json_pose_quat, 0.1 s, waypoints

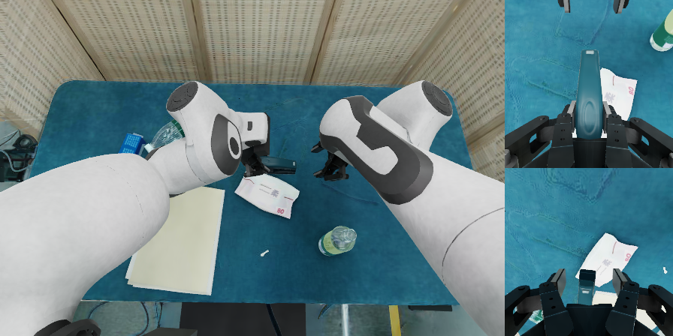R 539 -160 178, 3 38 -92, -99 -11 -7, 56. L 538 -22 153, 1 -47 -88, -100 -2 0, 28. Camera 240 -7 878, 36 2 -93, 6 -100 0
{"right": {"position": [0.539, -0.160, 0.178], "rotation": [0.153, -0.734, 0.651, 0.119], "gripper": 0.056}, "left": {"position": [0.538, -0.022, 0.153], "rotation": [0.171, 0.695, -0.677, 0.172], "gripper": 0.028}}

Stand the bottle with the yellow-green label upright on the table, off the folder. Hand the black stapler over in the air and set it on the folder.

{"right": {"position": [0.527, -0.160, 0.174], "rotation": [0.249, -0.806, 0.528, 0.097], "gripper": 0.055}, "left": {"position": [0.492, 0.061, 0.152], "rotation": [0.170, 0.693, -0.678, 0.174], "gripper": 0.000}}
